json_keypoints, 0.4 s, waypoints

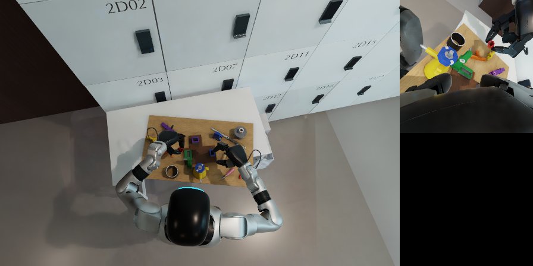R 278 -82 175, -5 83 -56, 74 41 53, 37, tips -28 62 136, -29 107 128, -55 42 57. L 303 80 142, -28 -56 -78, 91 -42 -2, 16, tips 25 69 127, 29 93 125, 56 43 50. Camera -14 -21 1181, 36 2 -93, 8 -100 1
{"right": {"points": [284.4, -181.1, 242.6, 256.9, -93.5, 160.2, 299.4, -70.2, 190.6], "thumb": [-27.7, 62.0, 136.3], "index": [-29.0, 107.0, 128.2], "middle": [-55.4, 41.8, 56.7]}, "left": {"points": [337.2, 146.5, 236.0, 319.6, 71.9, 141.9, 287.1, 87.1, 142.8], "thumb": [25.0, 69.0, 127.1], "index": [29.2, 93.5, 125.0], "middle": [56.3, 42.6, 50.0]}}

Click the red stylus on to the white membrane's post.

{"right": {"points": [297.8, -118.2, 248.5, 270.0, -34.7, 162.7, 299.6, -6.9, 196.4], "thumb": [-27.8, 61.2, 136.4], "index": [-29.2, 107.7, 128.3]}, "left": {"points": [331.0, 153.2, 248.0, 302.3, 73.2, 162.6, 284.5, 82.4, 162.4], "index": [29.3, 93.7, 125.0]}}
